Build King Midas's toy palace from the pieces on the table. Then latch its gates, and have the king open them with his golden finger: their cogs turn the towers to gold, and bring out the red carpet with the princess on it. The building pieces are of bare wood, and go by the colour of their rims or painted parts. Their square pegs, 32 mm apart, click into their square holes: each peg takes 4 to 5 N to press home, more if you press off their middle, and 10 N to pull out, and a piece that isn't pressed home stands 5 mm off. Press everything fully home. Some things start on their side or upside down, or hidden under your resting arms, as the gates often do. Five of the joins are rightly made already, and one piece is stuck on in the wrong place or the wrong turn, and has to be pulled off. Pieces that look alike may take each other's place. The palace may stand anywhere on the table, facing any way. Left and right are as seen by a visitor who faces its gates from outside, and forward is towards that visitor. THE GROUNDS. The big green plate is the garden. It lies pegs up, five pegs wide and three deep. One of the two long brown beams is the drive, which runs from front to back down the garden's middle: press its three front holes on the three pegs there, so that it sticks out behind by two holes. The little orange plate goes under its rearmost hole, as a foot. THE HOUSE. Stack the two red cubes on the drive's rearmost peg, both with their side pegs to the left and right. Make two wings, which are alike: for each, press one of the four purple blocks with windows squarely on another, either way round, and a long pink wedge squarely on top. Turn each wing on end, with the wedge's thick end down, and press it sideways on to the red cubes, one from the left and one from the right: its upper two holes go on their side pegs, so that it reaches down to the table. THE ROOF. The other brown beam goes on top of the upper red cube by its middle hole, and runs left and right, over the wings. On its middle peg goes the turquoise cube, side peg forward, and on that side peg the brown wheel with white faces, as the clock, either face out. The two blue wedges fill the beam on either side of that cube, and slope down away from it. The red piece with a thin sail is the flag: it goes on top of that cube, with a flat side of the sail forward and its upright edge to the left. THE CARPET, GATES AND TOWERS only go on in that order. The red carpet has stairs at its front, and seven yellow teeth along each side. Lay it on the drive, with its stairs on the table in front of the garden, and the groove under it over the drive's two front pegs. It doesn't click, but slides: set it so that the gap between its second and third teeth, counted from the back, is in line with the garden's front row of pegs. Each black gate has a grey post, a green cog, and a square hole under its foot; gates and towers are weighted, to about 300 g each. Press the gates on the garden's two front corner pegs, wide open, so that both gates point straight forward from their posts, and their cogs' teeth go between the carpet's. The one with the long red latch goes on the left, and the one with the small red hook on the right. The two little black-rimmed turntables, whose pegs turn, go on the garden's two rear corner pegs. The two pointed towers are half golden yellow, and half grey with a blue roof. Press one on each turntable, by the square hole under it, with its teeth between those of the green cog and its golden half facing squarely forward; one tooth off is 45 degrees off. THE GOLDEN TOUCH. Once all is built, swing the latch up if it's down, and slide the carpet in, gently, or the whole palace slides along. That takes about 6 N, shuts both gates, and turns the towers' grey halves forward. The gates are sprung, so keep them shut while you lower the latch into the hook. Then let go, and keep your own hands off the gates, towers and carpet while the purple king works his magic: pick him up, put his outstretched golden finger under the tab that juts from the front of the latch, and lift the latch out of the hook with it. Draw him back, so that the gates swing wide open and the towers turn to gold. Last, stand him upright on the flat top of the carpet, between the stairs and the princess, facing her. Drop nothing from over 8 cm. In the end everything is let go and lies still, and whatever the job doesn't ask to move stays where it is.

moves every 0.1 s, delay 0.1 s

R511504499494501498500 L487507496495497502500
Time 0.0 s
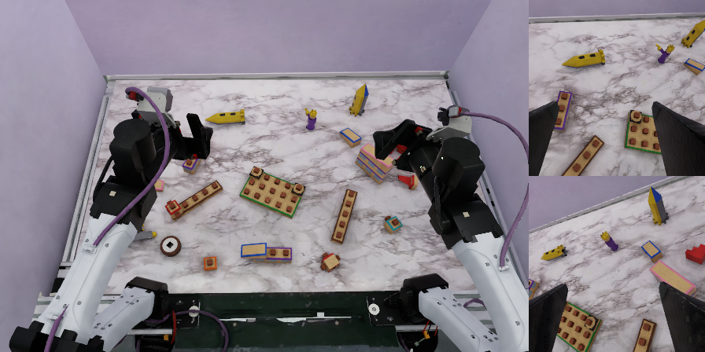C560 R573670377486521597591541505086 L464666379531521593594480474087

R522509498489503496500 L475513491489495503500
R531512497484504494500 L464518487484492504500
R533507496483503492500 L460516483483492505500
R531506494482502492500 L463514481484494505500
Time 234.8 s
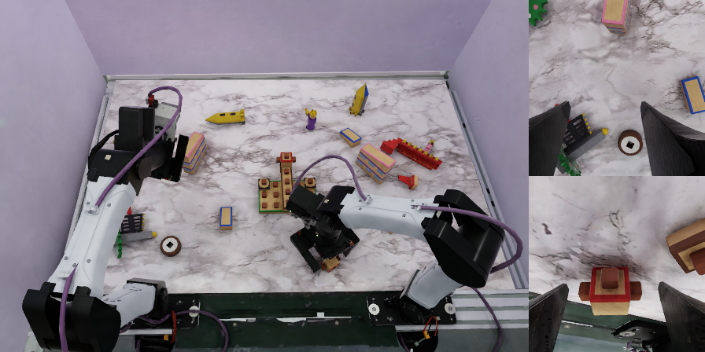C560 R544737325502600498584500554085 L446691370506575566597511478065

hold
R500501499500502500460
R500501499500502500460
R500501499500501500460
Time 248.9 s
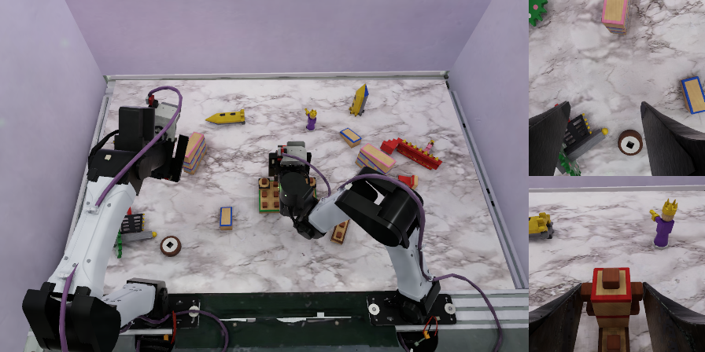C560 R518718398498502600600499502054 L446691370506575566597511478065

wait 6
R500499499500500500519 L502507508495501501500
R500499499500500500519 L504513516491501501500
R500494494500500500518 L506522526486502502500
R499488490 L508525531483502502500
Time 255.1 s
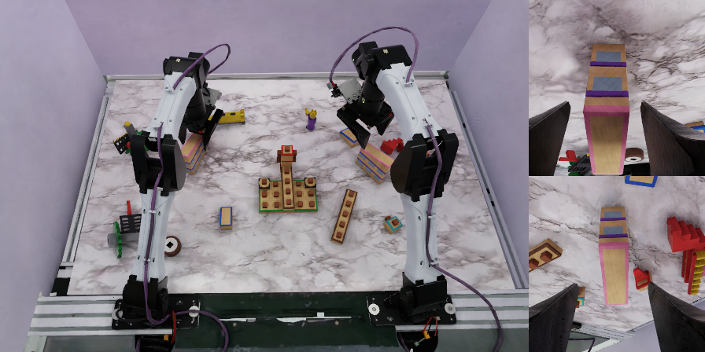C560 R573710401501600501577499563065 L454726408500600500594500467065

R502513501497499500500 L500504498
R502513501497499500500 L500504498
R502512501 L500504498
R501508502 L500504499
R500503502 L500504499
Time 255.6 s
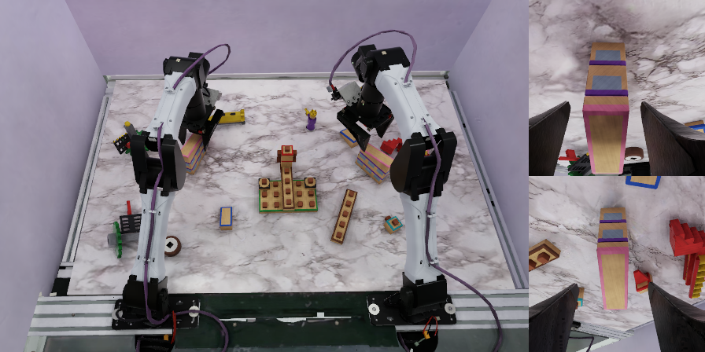C560 R574713401501600498577500564065 L454726407500600500594500467065

R499499502 L500504499
R499498502 L500505499
R499498502 L500504499
R499498501 L500504499
R499498501 L500504499
R499498501 L500504499
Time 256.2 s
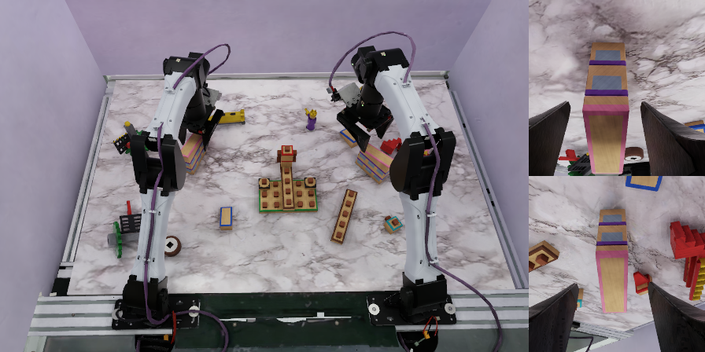C560 R574714401501600497577501564065 L454726407500600500594500467065

R499497501 L500505499
R499497501 L500504499
R499497501 L500504499
R499497501 L500504499
R499497501 L500504499
R500503500 L500511498
R500510500 L500518497499501501500
R500515499 L501523497
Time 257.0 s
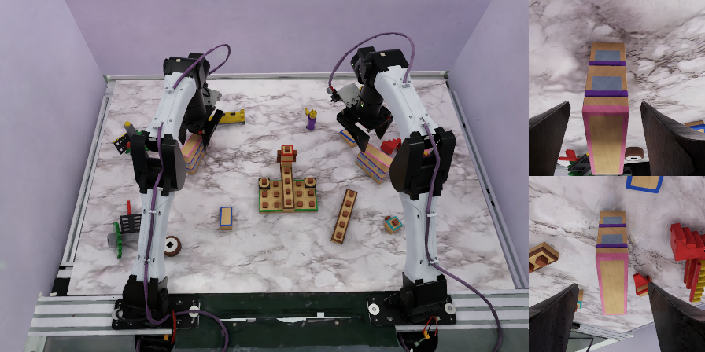C560 R574716401501600496577501564065 L454728407500600498594499467065

R500511501504499501500 L501516502
R500506505506499501500 L501505509507501500500
R499502506508499502500 L501501511508501499500
R499499508508500502500 L500495510508501499500
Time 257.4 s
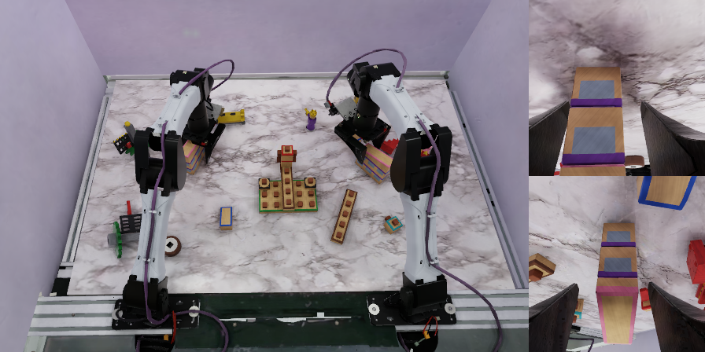C560 R575726399502600491576504564065 L455738404499600492594498466065

R499500507508500502500 L500495508507500500500
R499500508507500501500 L499495507506500500500
R499502507507500501500 L499495507505500500500
R499501507507500501500 L499495506504500500500
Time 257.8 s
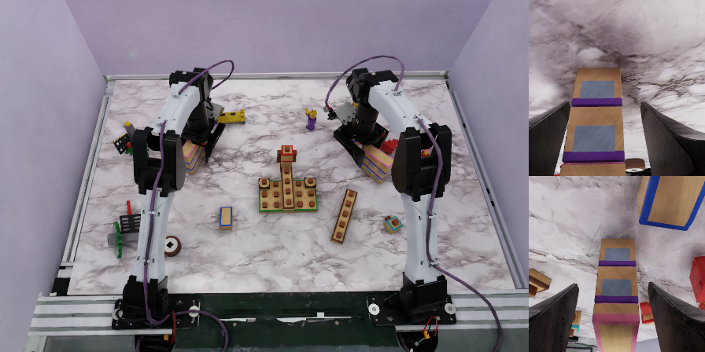C560 R574731399502600493576503565065 L455737404499600494594499466065

R499503506506500501500 L499495506504500500500
R499501506506500501500 L499495506504500500500
R499498507506500501500 L499495506504500500500
R499497507506500501500 L499495506504500500500
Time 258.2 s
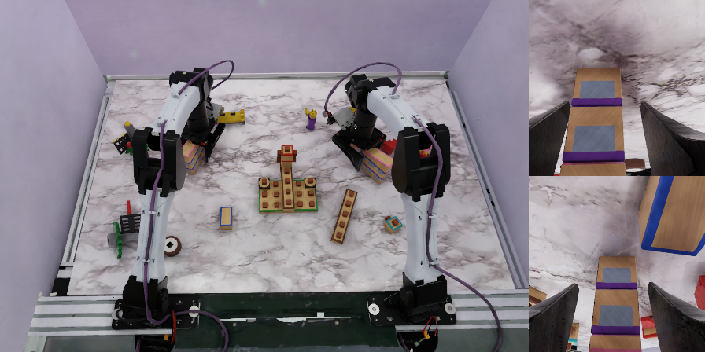C560 R574736399502600493576503565065 L455737404499600494594499466065

R499493506505500501500 L499495506504500500500
R500494505505500501500 L499495506504500500500
R500495504504500501500 L499495505504500500500
R500497503504500501500 L499495501
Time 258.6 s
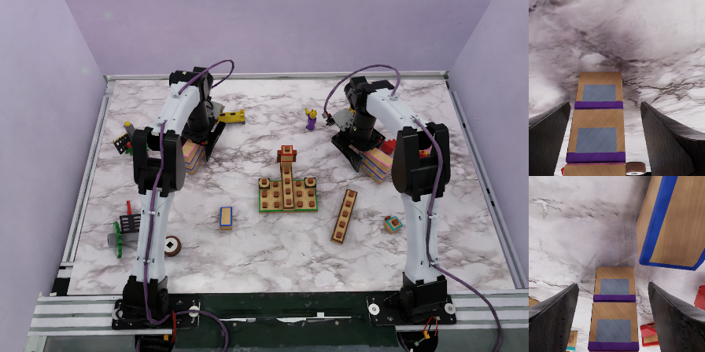C560 R574738400501600495576502565065 L455738406500600497594499466065

R500496504504500501500 L498495498
R500496503503500501500 L498495498
R500496503 L498496497
R500496502 L498496496
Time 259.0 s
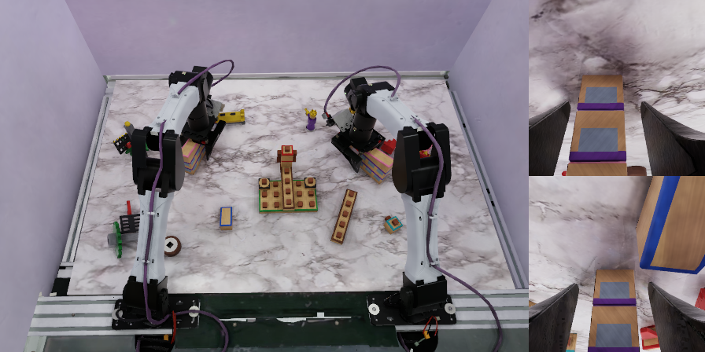C560 R574739400501600496576502565065 L455737407500600499594500465065

R500495501 L498496496
R500496501 L498496496
R500496501 L498496496
R500496501 L498496495
R500496501 L498496495
R500496501 L498496495
R500496501 L498496495
R500496501 L498495495
R500496501 L498495495
R500496501 L498495496
R500496501 L498496497
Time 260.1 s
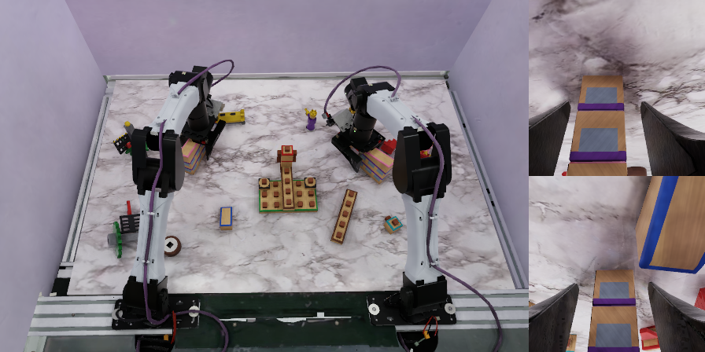C560 R574739400501600497576502565065 L455737407500600500594500465065

R500496500 L498497497
R500496501 L498497497
R500496500 L498497497
R500496500 L498497497
R500496501 L499497497
R500496501 L499496497
R500496501 L499497497
R500496501 L498497497
R500496501 L498497497
R500496501 L498497497
R500496501 L498497497
R500496501501501500460 L498496497499500501460
R500496501501501500460 L498497497499500501460
R499497500501501500460 L499497497499500501460
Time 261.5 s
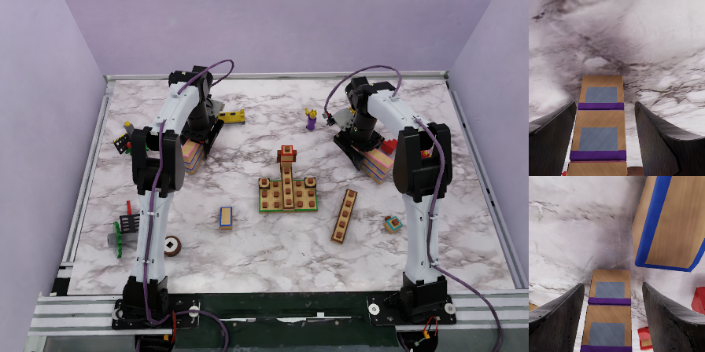C560 R575738401501600498576501565043 L455737407500600500594500465043

R497500498500500500468 L499497497499500501469
R497500498500500500468 L499497497499500501469
R498500498500500500468 L498497497499500501469
R498500498 L498497497
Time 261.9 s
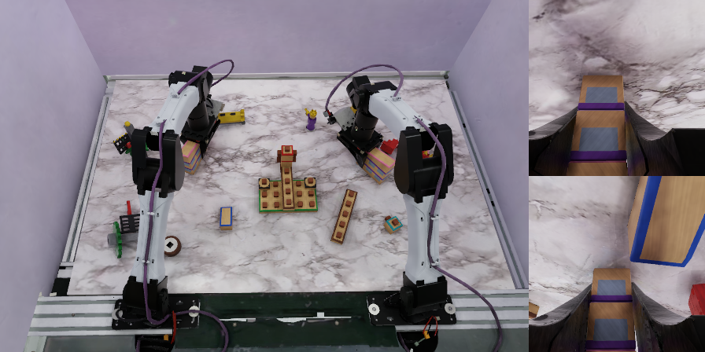C560 R575738401500600499576500565032 L455737407500600500594500465031

R498500498 L498497497
R498500498 L498497497
R498500497 L498497497
R498500497 L498497497
R498500497 L498497497
R498490498 L499487498
R497480499 L499477499
R496463500500501502490 L503465501502499497490
R494446500501501504490 L506462503505498493490
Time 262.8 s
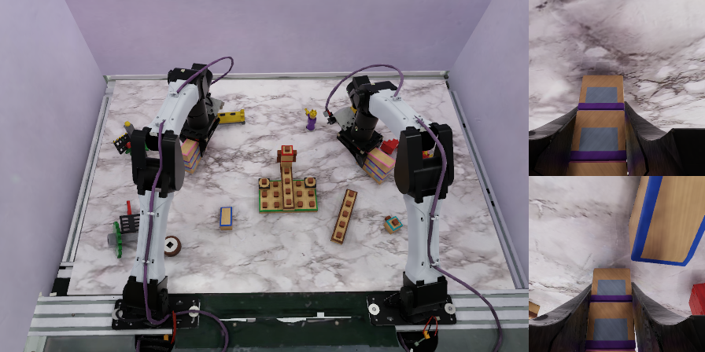C560 R575737401500600499576501565032 L455733407500600501594500465031

R490446499505502510490 L511472498506498488490
R488452494507502516490 L517476498509498483490
R485462491508502520490 L521479500513498478490
R482470494511501523490 L522482507518498476490
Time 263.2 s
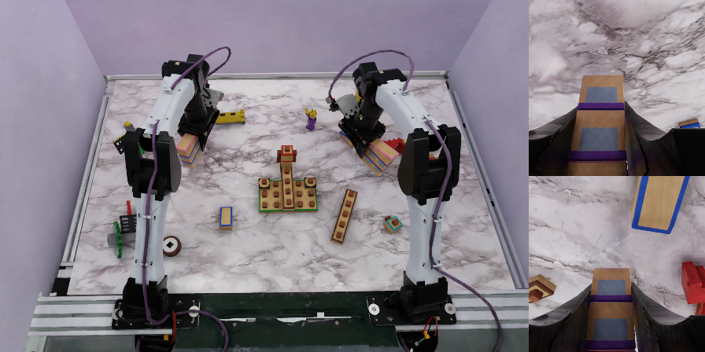C560 R572726401490599503577506564032 L458725405508600504594494465031

R478478501513500524490 L523488513520498474490
R475483506515499525490 L524492517521498474490
R473483510516498526490 L526493519522500473490
R472480512518497527490 L528493520522501473490
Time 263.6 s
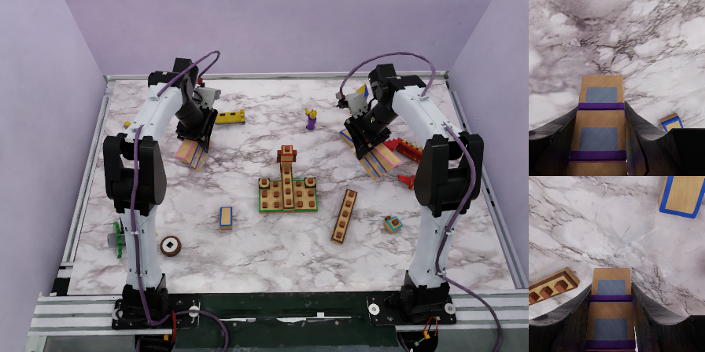C560 R569722398470595510576518563032 L462721401526595517592481464031

R472477513519495527490 L528490520523502472490
R472474514520494527490 L528487522523503472490
R471473514521493527490 L528485521523505472490
R471472513521492527490 L528483521524506472490
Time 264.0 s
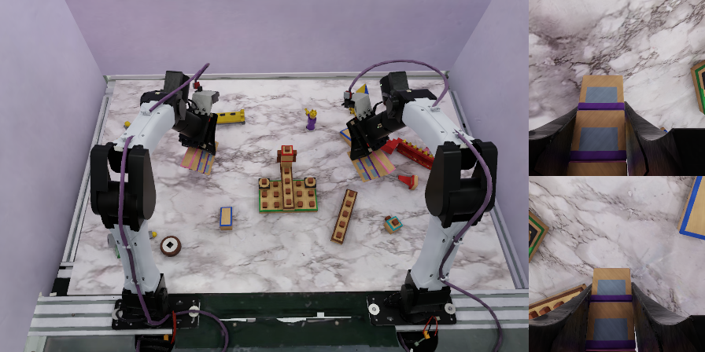C560 R564721397449584520570527566032 L467722400544585530586469459031

R471471512521491527490 L528481519524508472490
R471469513522490527490 L528479517524509472490
R471468513522488526490 L528475517524511473490
R471467512522487526490 L528473516525512474490
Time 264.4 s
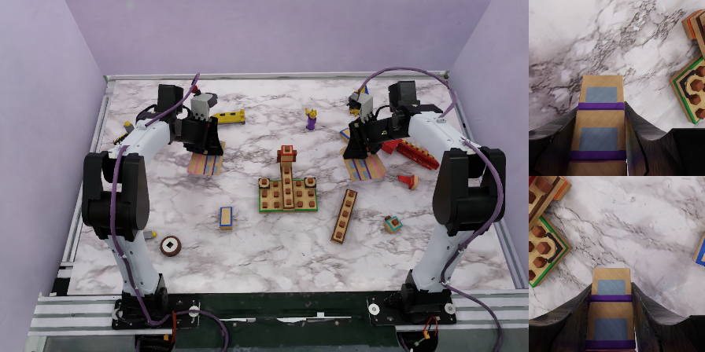C560 R558719397431568526560532573032 L473721400561569539577460449031

R471466510523486525490 L527471513525514475490
R472465508523485525490 L526470511525515475490
R474464506523484524490 L525469509525516476490
R475461506524483524490 L524468507525517477490
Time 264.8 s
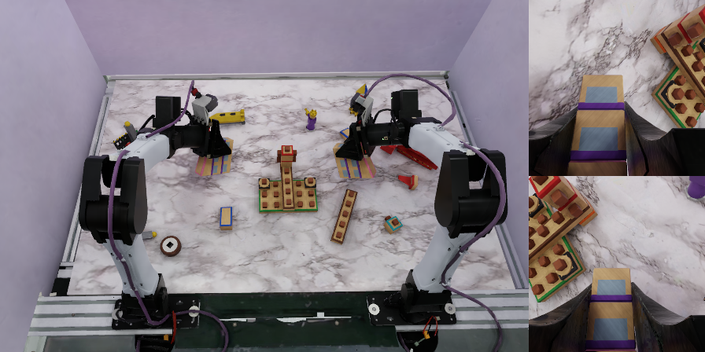C560 R552717398417548527546532583032 L479719401576549542563457436031

R475462504523482523490 L524468503525519479490
R476465501522481522490 L523470500525521480490
R476468499521479521490 L522474497524522482490
R476473497520478520490 L521479494523523483490
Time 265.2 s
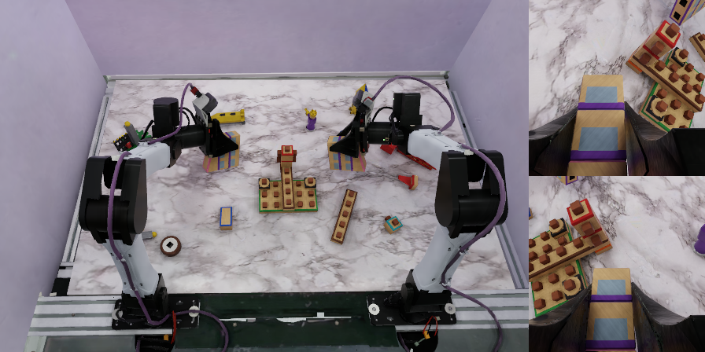C560 R547710399406527523529522593032 L485712401588527539547463420031

R475484495517478517490 L521486491521524486490
R474493493515478515490 L521490489520525488490
R471502492512481511490 L523494488520525490490
R468508491511483508490 L523497488520525491490
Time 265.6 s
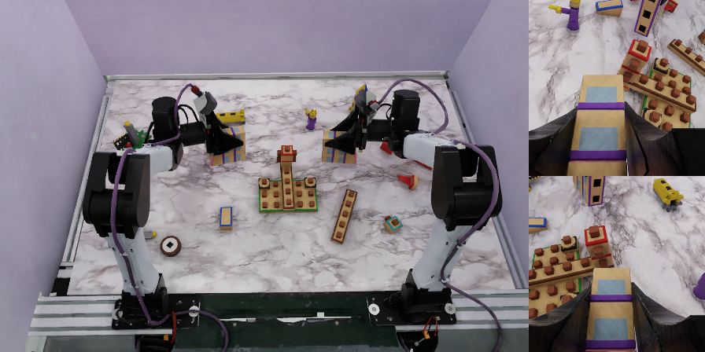C560 R542707400401510511512510599032 L489707400596510527529475408031

R469510491508487506490 L528506488519523493490
R474509493506491504490 L528512490517520495490
R479508496504494503490 L525513494516516497490
R483505498503496502490 L520512497513511497490
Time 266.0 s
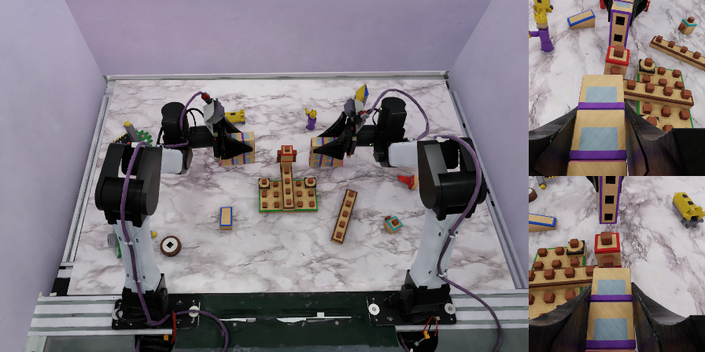C560 R535711397400504501502504600032 L496709396599502511511486402031

R485503498502497501490 L515511500510507498490
R486505497 L512512502508505498490
R487506498 L510513502506504499490
R489506498 L508512503504503499490
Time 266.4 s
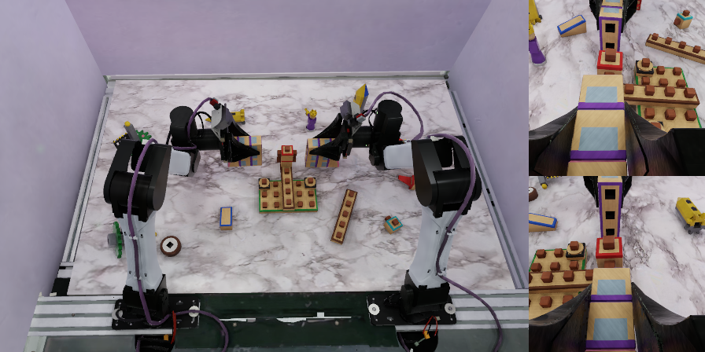C560 R533711397400503499500501600032 L500711395600500505505494400031

R490506500 L508512503504502499490
R491506500 L509513503504502499490
R492505500 L509514503503502499490
R492505500 L509515504
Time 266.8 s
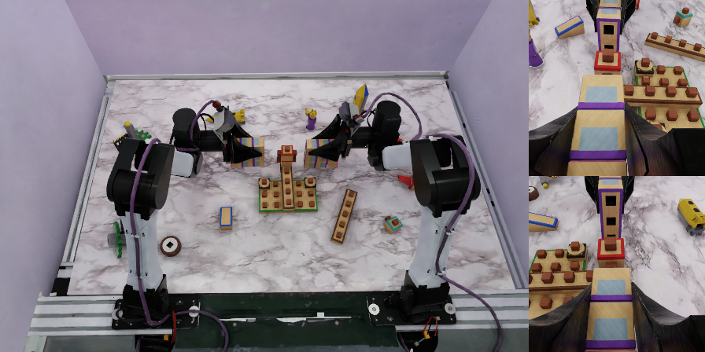C560 R532712397400503499499501600031 L502712395600500504504496400031

R492505500 L506512505
R492505500 L504510506
R492505500 L503508506
R493504501 L503508506
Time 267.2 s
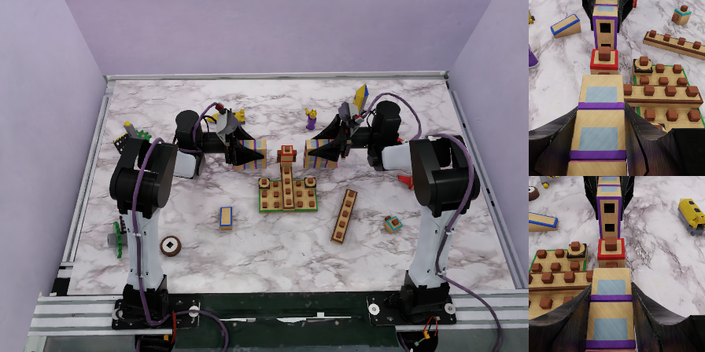C560 R532712396400503498499501600031 L503713394600500502502496400031

R495502502 L503508506
R498499503 L503508506
R500497504 L503508506
R500497503 L503508506
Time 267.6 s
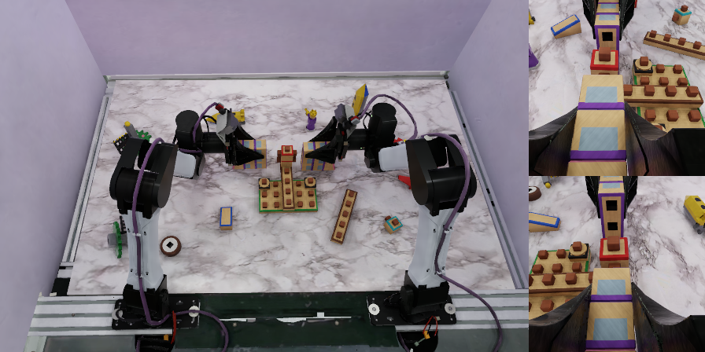C560 R530714396400503498498503600031 L503713394600499502502496400031

R500497503 L503508506
R500497503 L503508504
R500497503 L502505501
R500497503
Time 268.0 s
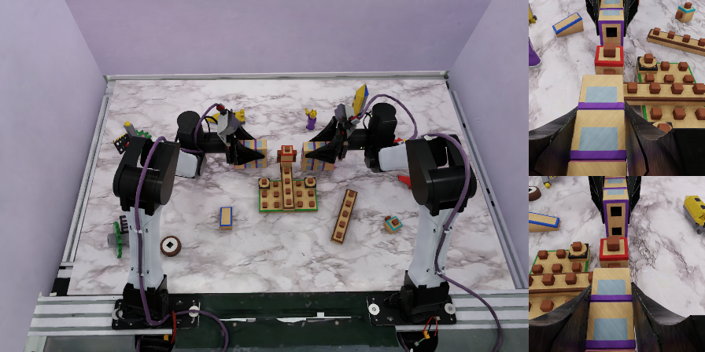C560 R530714396400503498498503600031 L504715396600499502502497400031

R500498503
R500497503
R500498503
R500498503
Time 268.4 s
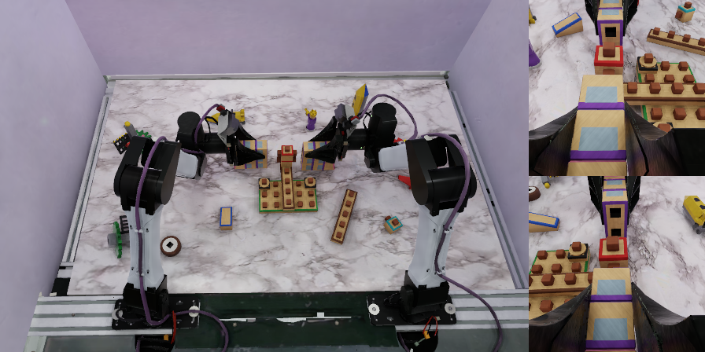C560 R530714396400503498498503600031 L504715396600499502502498400031

R500497503
R500497503
R500498503
R500497503
R500498502
R500498502
R500498503
R500498502
R500497502
R500498502 L502504500501500501490
R500498502 L504508499
R500498502 L505512499
R500498503 L506515499501500502490
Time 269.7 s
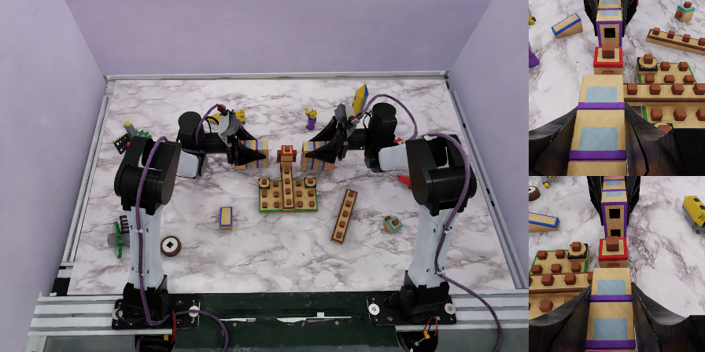C560 R530714396400503498498503600031 L505716395600499501501499400031

R500498502 L505517499
R500498502 L505515500501499503490
R500498502 L503513500
R500498502 L504510502500498502490
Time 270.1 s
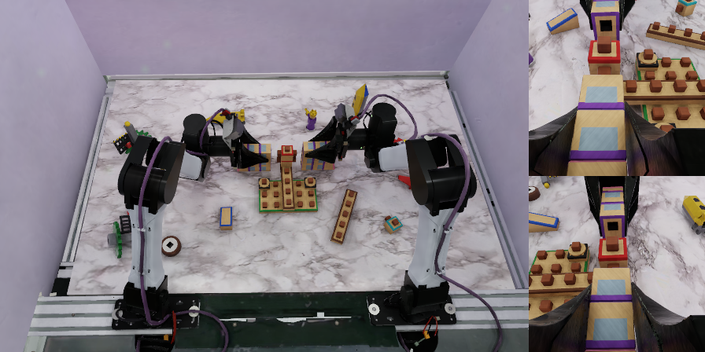C560 R530714396400503498498503600031 L507719395600500501501499400031

R500498502 L505507503
R500498502 L507506504500497501490
R500498502 L508504505
R500498502 L506504504
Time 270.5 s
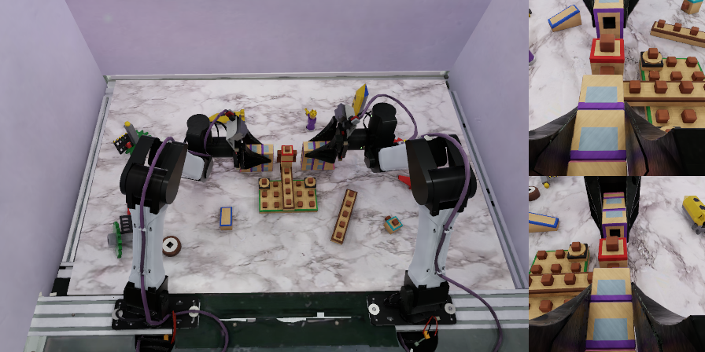C560 R530714396400503498498503600031 L508720396600501503503499400031

R500498502 L503503504
R500498502 L500504503
R500498502 L499504502
L499504501
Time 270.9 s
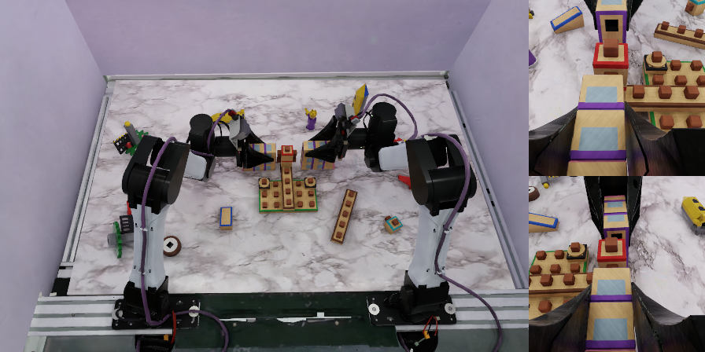C560 R530713396400503498498502600031 L510720396600501504504500400031

L499504500
L499503500
L499503500
L499503500
L499504500
L499504500
L499503500
L499503500
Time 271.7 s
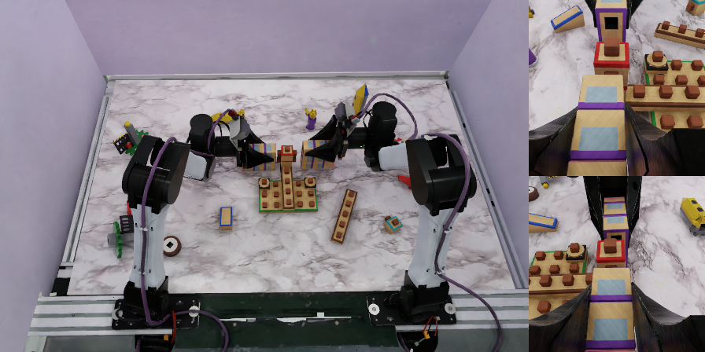C560 R530713397400503498498502600031 L510721397600501504504500400031

L499503500
L499503500
L499503500
L499502500
L499502500
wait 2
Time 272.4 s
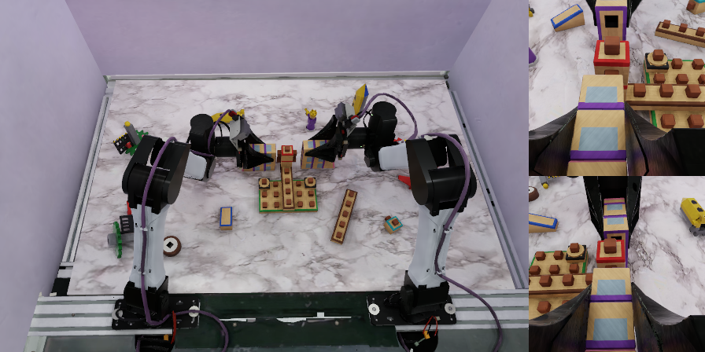C560 R530713397400503498498502600031 L510721397600502504504500400031

hold
hold
hold
hold
L499500499
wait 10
L500500499
L501500500
L502500499
L503500498
L504500497500501500490
L505500497
L506500496
L507500495
L507500495500502500490
L506500495
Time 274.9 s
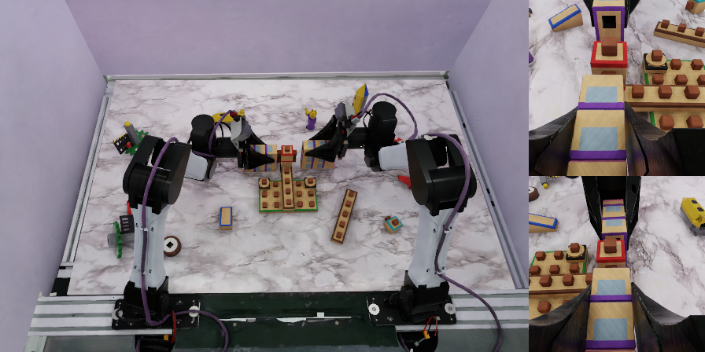C560 R530713397400503498498502600031 L511721396600502504504500400031

L506500496
L506500496
L506500496
L505500496
L504500497
L503500497
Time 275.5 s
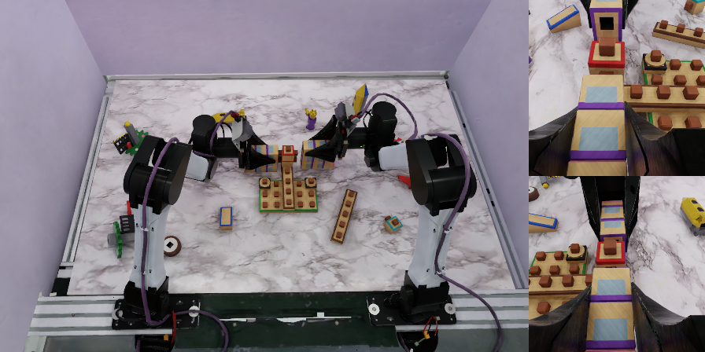C560 R530713397400503498498502600031 L511721396600502503503500400031

L502500498
L502500498
L501500498
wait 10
R499504500
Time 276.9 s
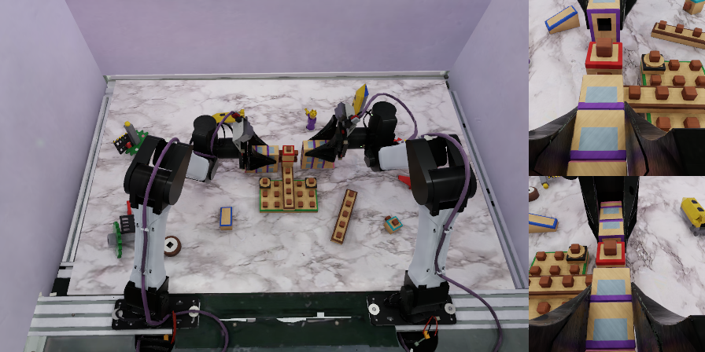C560 R530713397400503498498502600031 L512721395600502503503500400031

R499507501501501500490
R498510501
R498510502
R498507501503501501490
R498506501503501501490
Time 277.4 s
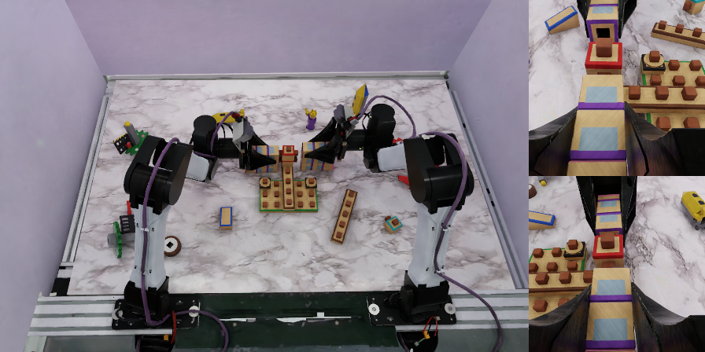C560 R530716397400503499499504600031 L512721395600502503503500400031

R497506500504501501490
R497505499503501500490
R497504498
R498503497
